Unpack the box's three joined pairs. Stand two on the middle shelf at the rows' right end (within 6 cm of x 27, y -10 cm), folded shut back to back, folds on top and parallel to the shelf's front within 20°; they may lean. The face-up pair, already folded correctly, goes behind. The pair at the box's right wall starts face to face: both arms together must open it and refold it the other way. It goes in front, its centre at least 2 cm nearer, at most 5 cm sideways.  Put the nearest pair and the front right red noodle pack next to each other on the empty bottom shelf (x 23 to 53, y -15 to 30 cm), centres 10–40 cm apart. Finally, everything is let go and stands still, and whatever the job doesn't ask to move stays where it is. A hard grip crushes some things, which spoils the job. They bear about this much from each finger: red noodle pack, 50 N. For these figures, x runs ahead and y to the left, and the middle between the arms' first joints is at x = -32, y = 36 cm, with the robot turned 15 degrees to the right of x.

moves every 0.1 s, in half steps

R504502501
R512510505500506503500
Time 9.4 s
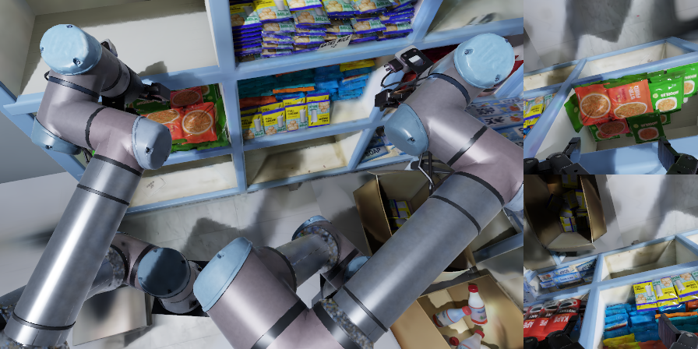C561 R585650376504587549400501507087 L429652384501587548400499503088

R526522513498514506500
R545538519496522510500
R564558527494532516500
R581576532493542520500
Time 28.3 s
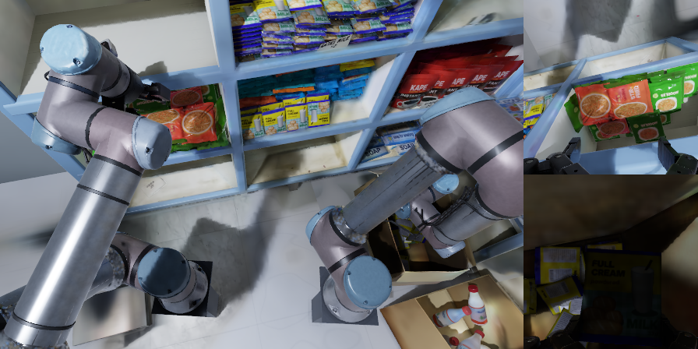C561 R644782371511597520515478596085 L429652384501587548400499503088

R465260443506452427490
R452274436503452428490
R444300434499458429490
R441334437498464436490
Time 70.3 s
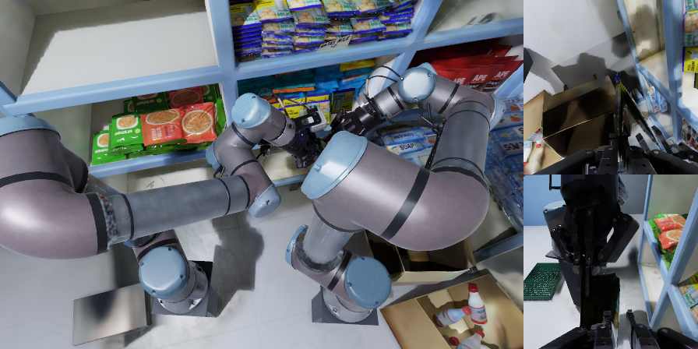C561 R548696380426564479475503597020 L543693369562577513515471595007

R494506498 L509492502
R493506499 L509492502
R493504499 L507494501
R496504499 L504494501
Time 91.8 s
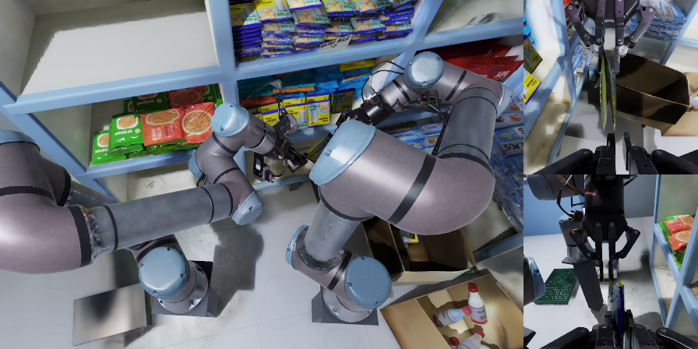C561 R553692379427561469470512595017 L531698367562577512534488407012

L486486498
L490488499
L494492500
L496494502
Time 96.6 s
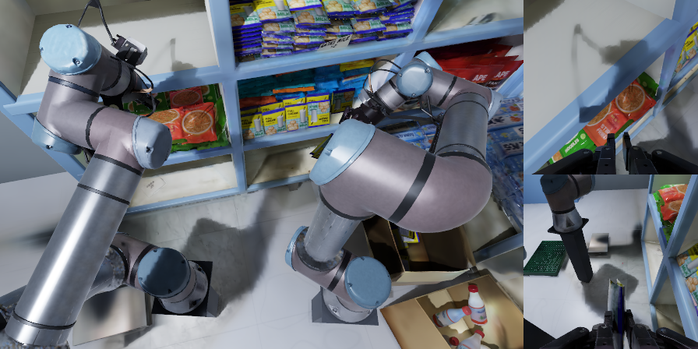C561 R559703387437574477472506596017 L428652384501588547585524453012

R568590611535506454490
R568582619540508452490
R568574625542510452490
R569562628544510453490
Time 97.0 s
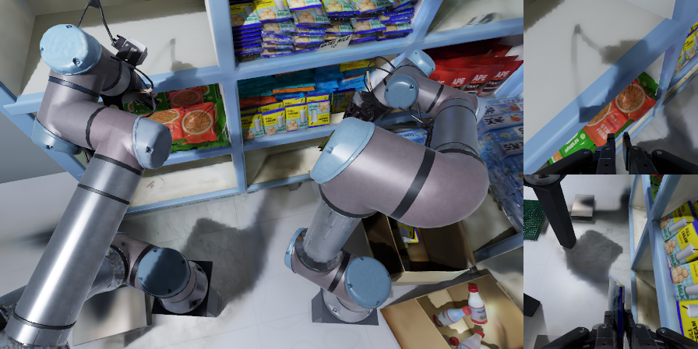C561 R568714403455589494475495597017 L429652384501588547585524453012

R566548628545512455490
R560534625546512458490
R555522619546514460490
R548510609545514465490
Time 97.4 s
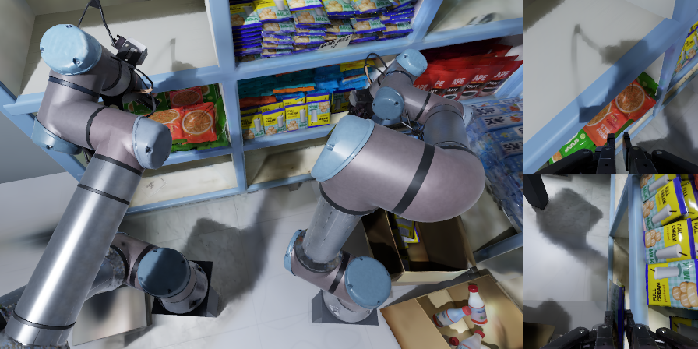C561 R576719418472595513478480595017 L429652384501588547585524453012

R541502598542514468490
R534494586538512472490
R527492572533512478490
R519490557526510483490
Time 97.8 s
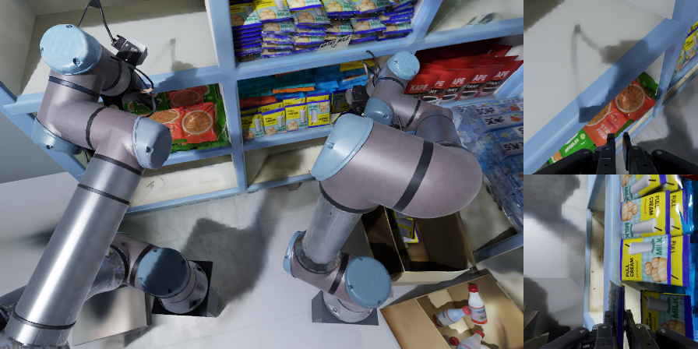C561 R580718428484594529480468593017 L429652384501588547585524453012

R512492540519506488490
R507496525512504492490
R504500514507502495490
R500502506
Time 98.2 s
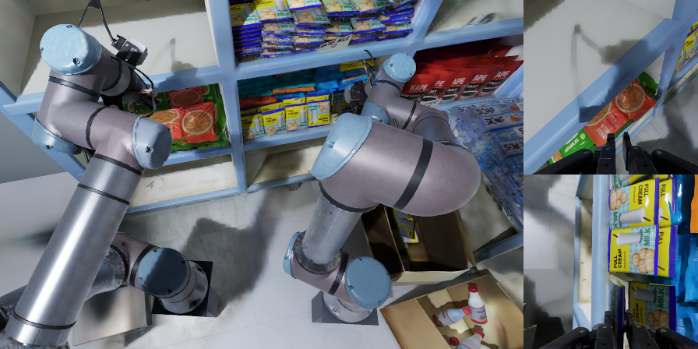C561 R582717433490592537480462590017 L429652384501588547585524453012

hold
hold
hold
hold
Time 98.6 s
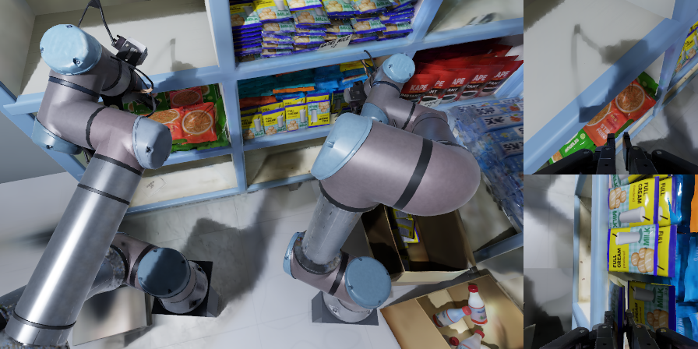C561 R582717433490592537480462590017 L429652384501588547585524453012

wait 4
R502504504
R502510507
R501512508
R501514511
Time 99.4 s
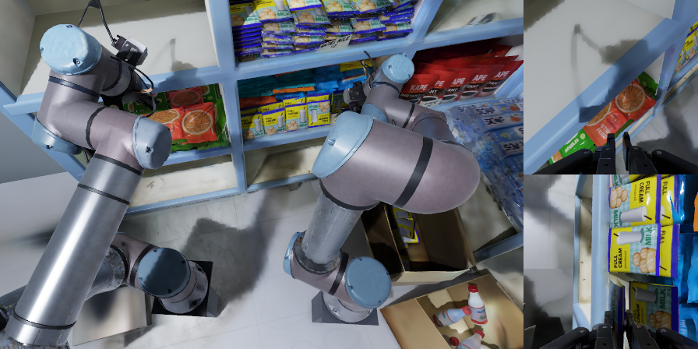C561 R582718433490593537480462590017 L429652384501588547585524453012

R499514513
R501514511
R501512511
R501512511
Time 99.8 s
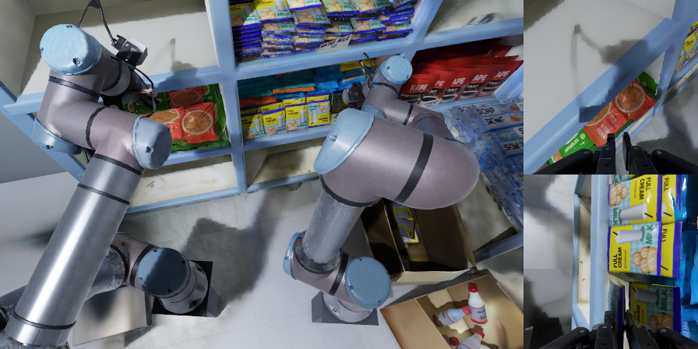C561 R582720434490593537480462590017 L429652384501588547585524453012

R501510508
R501510508
R502508507
R502508507
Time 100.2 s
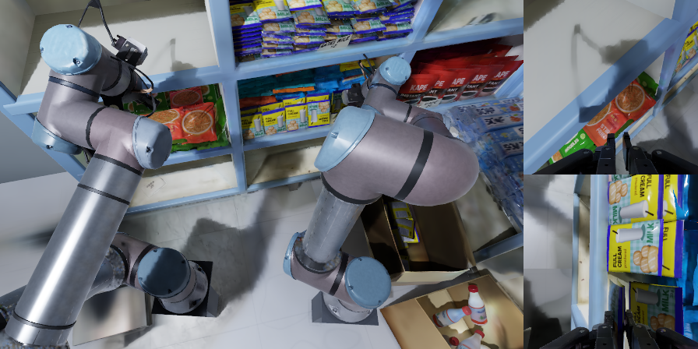C561 R582722435490593537480462590017 L429652384501588547585524453012

R500506506
R500506506
R500504506
R500506506
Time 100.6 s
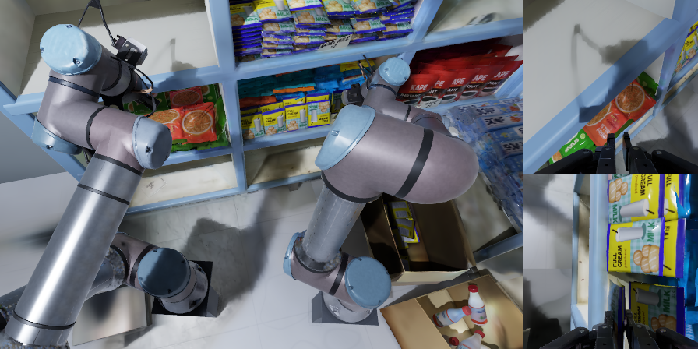C561 R582723436490593537480462590017 L429652384501588547585524453012

R502506504
R502506504
R500506503
R500506503
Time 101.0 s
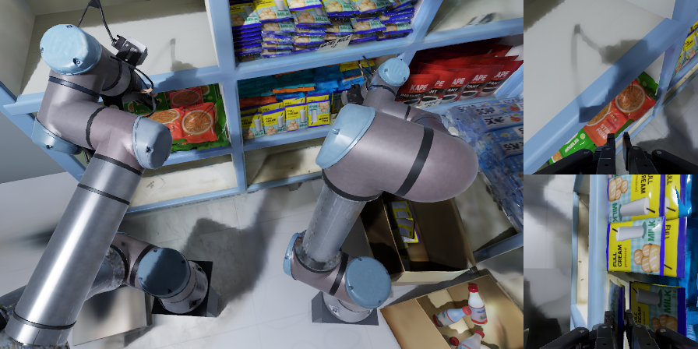C561 R582724436490592537480462590017 L429652384501588547585524453012

R500506503
R500508503
R500506503
R500504503
